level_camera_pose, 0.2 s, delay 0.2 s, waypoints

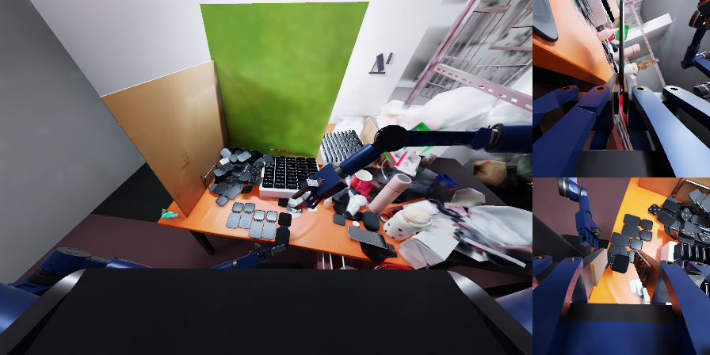R 112 465 311, -60 80 -3, -8 -2 100, 37. L 61 644 206, 95 -6 32, 5 -94 -33, 3. Base. Camera 682, 0 73 68, 100 0 0
R528616328440580497492498600037 L515661302595494532505406467003 B500500500

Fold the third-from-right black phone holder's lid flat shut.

R526611327439579495490498599038 L515656302594488531509419443000
